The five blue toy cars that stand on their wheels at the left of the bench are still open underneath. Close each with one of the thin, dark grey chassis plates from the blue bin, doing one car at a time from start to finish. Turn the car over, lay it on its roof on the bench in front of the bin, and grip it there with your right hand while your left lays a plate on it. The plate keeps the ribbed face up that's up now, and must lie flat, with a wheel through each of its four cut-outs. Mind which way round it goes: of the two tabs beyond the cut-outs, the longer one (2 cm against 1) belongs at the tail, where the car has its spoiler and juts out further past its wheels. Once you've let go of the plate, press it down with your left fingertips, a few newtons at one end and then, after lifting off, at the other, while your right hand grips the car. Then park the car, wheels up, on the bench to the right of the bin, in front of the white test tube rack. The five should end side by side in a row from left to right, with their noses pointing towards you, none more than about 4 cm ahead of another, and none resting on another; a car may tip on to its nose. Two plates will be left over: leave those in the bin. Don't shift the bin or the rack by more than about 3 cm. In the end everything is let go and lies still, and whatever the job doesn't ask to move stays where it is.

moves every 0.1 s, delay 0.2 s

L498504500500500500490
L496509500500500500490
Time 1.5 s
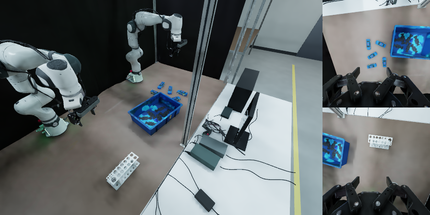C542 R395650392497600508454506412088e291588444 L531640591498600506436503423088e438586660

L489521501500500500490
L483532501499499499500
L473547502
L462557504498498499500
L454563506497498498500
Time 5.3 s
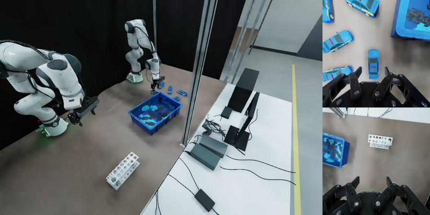C542 R395650392497600509454506412088e291588444 L485737596500600500441500419078e434585657

R513507549503488488500 L499547506
R511506556503487486500 L500541505
R510506558503486485500 L500533503
R508506559503486485500 L502520501
R508507558503486485500 L503510499
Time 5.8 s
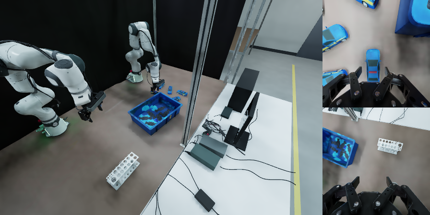C542 R403654406508599511465513407088e288587447 L484749597501600500441500420078e444589651

R508507557503486485500 L503504499
R509507557503486485500 L503502500
R510507556503486485500 L502503501
R510507556503486485500 L501503502
R510507555503486485500 L501503501500499500460
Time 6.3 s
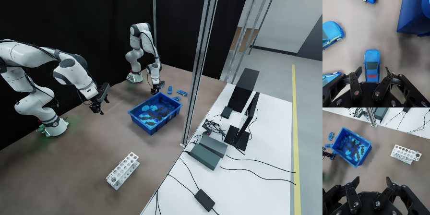C542 R409657425521596517483520404088e281585452 L484752596500600500441500420078e448591648

R510507555503486485500 L500503501500499500460
R511506554503486485500 L500502500500500500460
R511505554502486485500 L500501500500500500460
R511505553502486485500 L500501499500500500460
R511505553502486485500 L500501499500500500460
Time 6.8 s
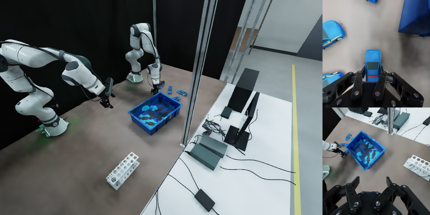C542 R417662448535590527506526404088e277584455 L485753597500600500441500419050e448591648

R512505553503486485490 L500496499500500500460
R513505553503487485490 L500491500
R515506552502487485490 L498476496498497501490
R517508552502487485500 L495461494497494503490
R519510552502487485500 L488438486492486507490
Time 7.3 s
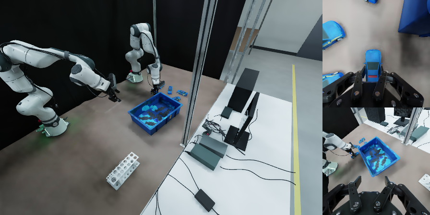C542 R423664468545581537527527408079e278584457 L485752597500600500442500419050e447591649

R520511551502487485500 L484419483489481510490
R521511551502487486500 L477404475484472516490
R522510551502487486500 L470397468481465520490
R524507552502487485500 L465397461479461526490
R527506552502487485500 L461400455479460530490
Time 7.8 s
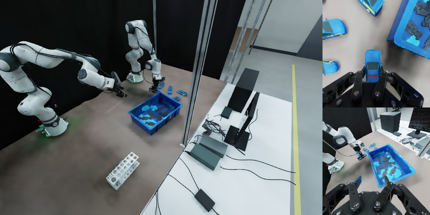C542 R428668489552571548547523415078e283585458 L481734587488598486467483407050e434586656

R528506553502487485500 L459412452481460536490
R529506553503487485500 L459421449482460540490
R529506553503487485500 L460438447484462544490
R529506553503487485500 L461451446486465547490
R529506553503487485500 L462466447488469548490
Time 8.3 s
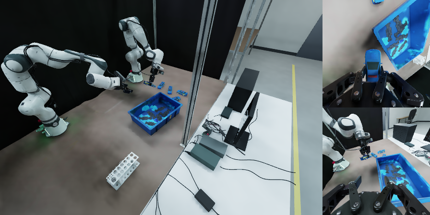C542 R434672509554559560565516426078e293588461 L468703569466581453530462413050e418583667

R529506555503487485500 L465478446489473549490
R527504551503488486500 L472487452491479544490
R525503547503489487500 L479492457493484539490
R521501537503492489500 L489492467494489527490
R518499529503494491500 L496489473494492519490
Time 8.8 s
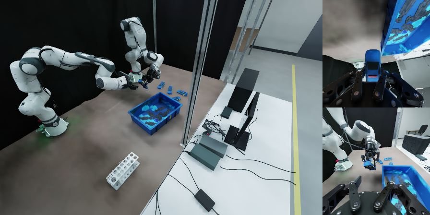C542 R441676527552549570578506438078e306593463 L454694553449549429576487436050e423583664

R513496518503496494500 L500486480495494510490
R509494511503498496500 L501484485495496506490
R506493507502499497500 L501482488494497503490
R505493505502499497500 L501482490494497502490
R504493505502499497500 L501483491494497502490
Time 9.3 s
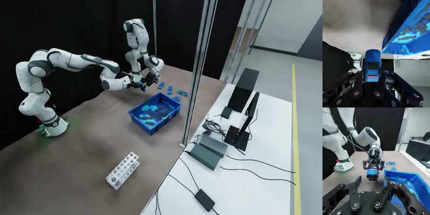C542 R445678535550545574582501443078e312597465 L452696547446539426581502442050e431585659

R503494505502499498500 L501484491494497502490
R503496504 L500487493495498501490
R502498502 L500491496496499499490
R502500501 L500494499498500498490
L500497501
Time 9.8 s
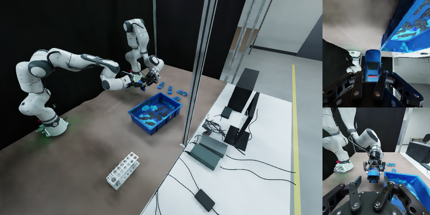C542 R446676536551543575583500444078e313597465 L452693545446535423582502443050e431585659

L500497502
L499498502
L499498502
L499499502
L499500503
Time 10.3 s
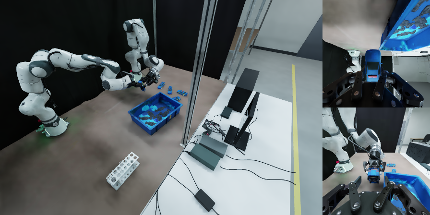C542 R446677537551542575583501444078e313597465 L452692544447534423582500443050e431585659

L499501503
L498502503
L499502502
L499502502
hold
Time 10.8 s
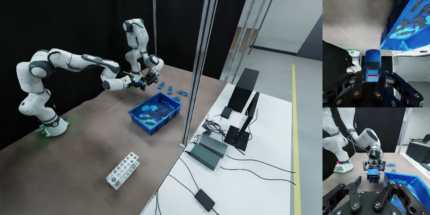C542 R447676537551542575583501444078e313597465 L452692545447534423582500443050e430584659

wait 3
R500501503
R501502506
R505506514500501499500
R510510520
R515515524
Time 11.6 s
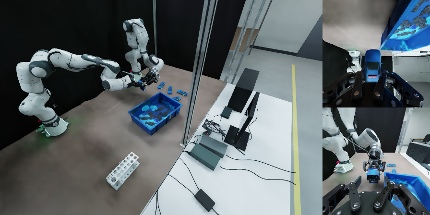C542 R446676537551542575583501444078e313597465 L452692545447534423582500443050e430584659

R520519526
R520517522
R518514517
R514509510
R510505505
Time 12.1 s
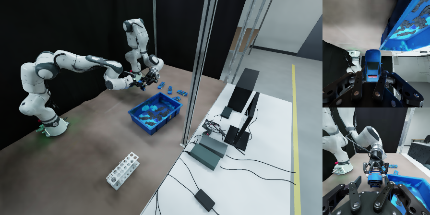C542 R449680545550541576583501445078e318601467 L452692545447535423582500443050e430584659

R506503502
R504502502
R503502502499502500460
R502502502499501500460
R502503502499501500460
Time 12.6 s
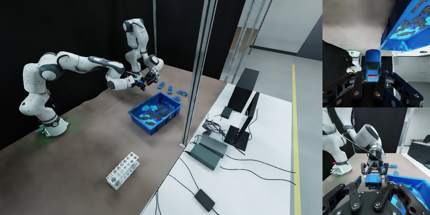C542 R451681546551541576583501444078e321603468 L452692545447535423582500443050e430584659

R502503500500500500460
R500502502500499500460
R500501501500500500460
R500501501500500500460 L500498499
L500498499
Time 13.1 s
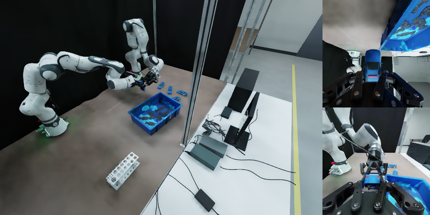C542 R452682547552542575582500443050e321604468 L452692545447535423583500443050e430584659

L500498499
L500498499
L500498499
L500498499
L500498499
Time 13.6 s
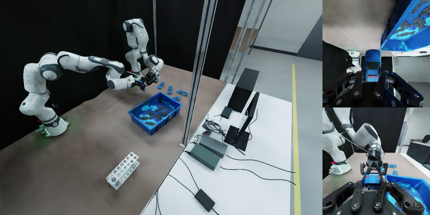C542 R452682547552542575582500443050e321604469 L452692545447535423583500444050e430584659

L500498499499500501520
L500498499499500501520
L500498499499500501520
L500499499500500501516
R501498498
R501496497 L500503502
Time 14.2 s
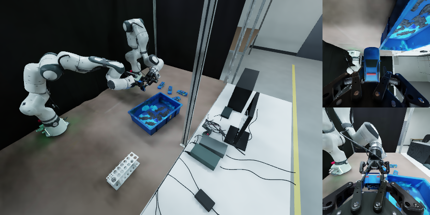C542 R452683548552542575582500443050e321604469 L452691545447534423582499443068e430584659

R501495496 L500504502
R500496497 L500504502
R499497498 L500504502
R498498498 L500504502
R498499498 L500503502
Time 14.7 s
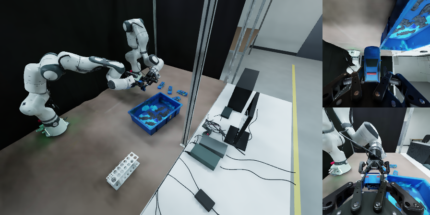C542 R452682547552542575582500443050e321604469 L452691544447534423582500443069e430584659

R498499498 L501502501
R498499499 L504500505
R497499499 L508497509
R497499499 L514490518
R497499500 L519483527500502499500
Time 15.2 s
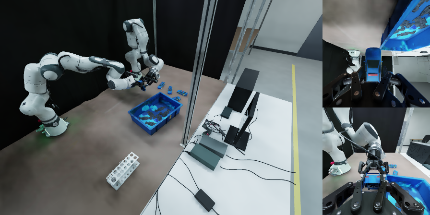C542 R453682547552542575582500443050e321604469 L452692545447534423583501444069e430584660

R497499500501500501490 L520464523504508496500
R497500500501500502490 L519448515508513493500
R497500500505504508490 L517444494513523487500
R497500500510507514490 L516448477516530481500
R495500500516514526490 L519467461518538475500
